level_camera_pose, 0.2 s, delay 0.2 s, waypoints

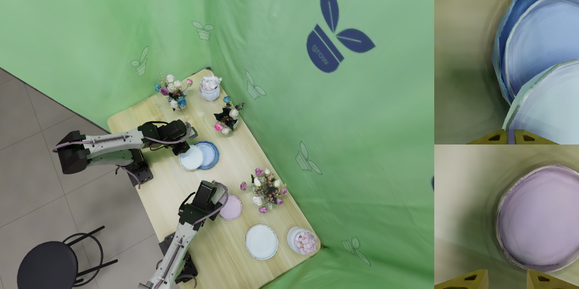R -8 943 -17, 35 93 12, 80 -23 -56, 22. L -139 978 234, 45 89 0, 53 -27 -80, 2. Camera 1035, 0 97 24, 100 0 0
R498736246535593512580477444022 L465744309545589500553473420002

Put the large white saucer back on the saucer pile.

R498736246534593512580478444022 L470739310552585499550468419000
